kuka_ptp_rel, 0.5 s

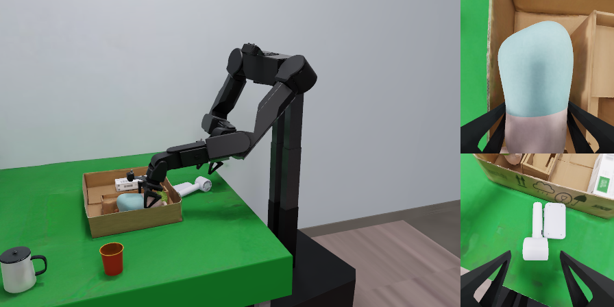R joints -15 23 74 -114 -11 -65 65, 407 -62 98, 56 11 -82, 19 -98 -1, 82. L joints 47 0 -41 39 32 19 -54, 739 75 75, 43 -4 -90, -11 -99 -1, 80. Torso joints 35. Base. Camera 1212 1540 827, -48 -81 -34, -86 51 0

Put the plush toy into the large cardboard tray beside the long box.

R: PTP_REL {A1 2.70, A2 -0.95, A3 -2.55, A4 6.40, A5 -8.11, A6 4.65, A7 -12.19}
R: GRIP(81.4)
L: PTP_REL {A1 -0.10, A2 0.05, A3 0.03, A4 1.59, A5 0.04, A6 0.93, A7 -2.65}
L: GRIP(99.6)
